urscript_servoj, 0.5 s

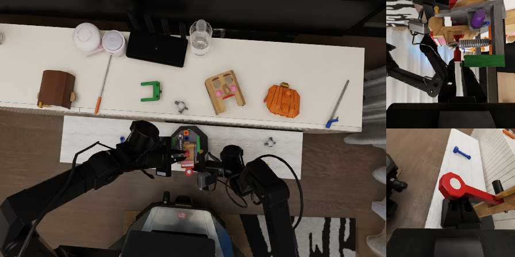R joints 25 136 -46 -65 51 -70, 287 -20 -19, -2 96 -28, 94 11 32, 0. L joints -42 103 -82 16 -15 -133, 339 -7 176, 7 -71 -70, 100 9 1, 12. Camera 384 -34 870, 5 1 -100, 8 -100 -1
servoj([0.4418, 2.3820, -0.8016, -1.1312, 0.8941, -1.2144]) # right
rq_move(255) # right
servoj([-0.7392, 1.8017, -1.4345, 0.2828, -0.2585, -2.3143]) # left
rq_move(225) # left

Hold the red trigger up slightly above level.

servoj([-0.7462, 1.8075, -1.4382, 0.2834, -0.2409, -2.3141]) # left
rq_move(192) # left
